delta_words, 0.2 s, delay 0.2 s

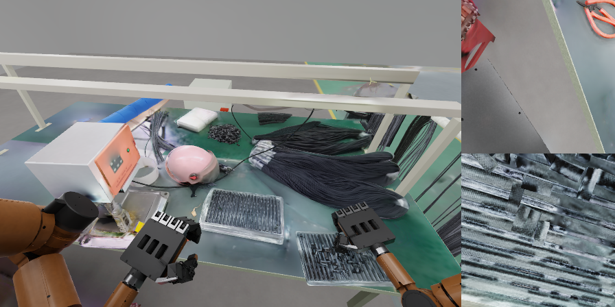R 448 767 429, 9 99 13, -44 16 -89, 30, tips -96 -78 144, -91 -107 145, -66 -123 145, -38 -91 42, -19 -109 35. L -118 628 301, 37 92 17, -17 -11 98, 41, tips -94 77 146, -98 118 149, -73 135 148, -37 90 43, -18 109 34. Base. Head 0 39. Camera 787, 0 63 78, 100 0 0

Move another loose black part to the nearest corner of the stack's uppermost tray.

R left 4 near 7 close 1t500500500i500500500m500501500r500500500 L right 0 tipaway 0 close 1t500500500i500500500m500500500r500500500l500500500 B500500500
